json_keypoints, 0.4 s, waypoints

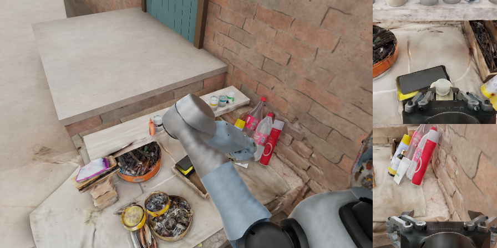R 303 -334 232, 79 21 -58, 26 -97 0, 104. L 557 199 222, 59 25 -77, 40 -92 0, 27. Camera -143 393 1099, 72 -7 -69, -8 -100 1
{"right": {"points": [208.4, -359.2, 302.1, 286.7, -274.5, 232.1, 318.5, -393.9, 232.1]}, "left": {"points": [486.7, 168.1, 313.8, 566.7, 177.1, 221.8, 548.1, 220.1, 221.7]}}

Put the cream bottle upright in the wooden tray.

{"left": {"points": [489.0, 135.7, 287.1, 565.2, 152.7, 194.4, 549.9, 184.4, 194.3]}}
